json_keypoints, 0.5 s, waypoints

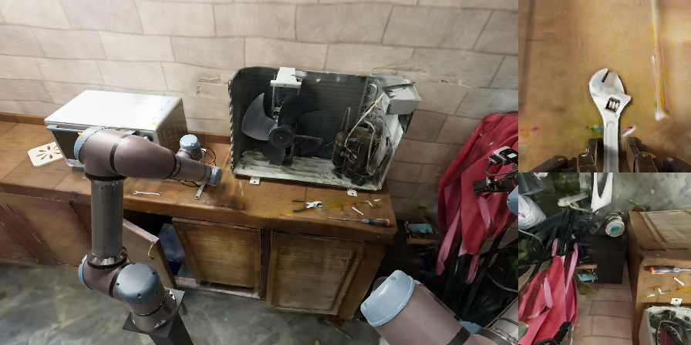R 371 -535 422, 49 -1 -87, -1 100 -2, 88. L 617 505 16, 18 0 -98, -1 -100 0, 35. Camera -341 33 1069, 71 14 -69, 19 -98 0
{"right": {"points": [311.8, -533.3, 526.5, 371.8, -588.6, 423.3, 370.3, -481.0, 420.9]}, "left": {"points": [596.0, 504.6, 134.2, 616.8, 477.2, 16.0, 617.5, 531.9, 16.1]}}

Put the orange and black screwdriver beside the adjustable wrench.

{"left": {"points": [532.9, 379.4, 267.8, 553.2, 345.5, 149.5, 554.0, 413.3, 149.7]}}
